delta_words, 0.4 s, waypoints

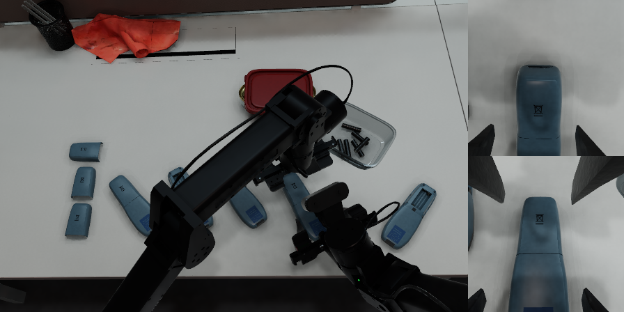R 94 832 269, -34 60 72, 90 0 43, 66. L 59 822 347, 1 100 -1, 91 0 42, 57. Camera 882, -7 90 44, 100 8 0

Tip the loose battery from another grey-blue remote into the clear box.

R right 1 down 26 tipaway 0 open 1 L right 2 down 23 near 2 tipaway 0 open 1
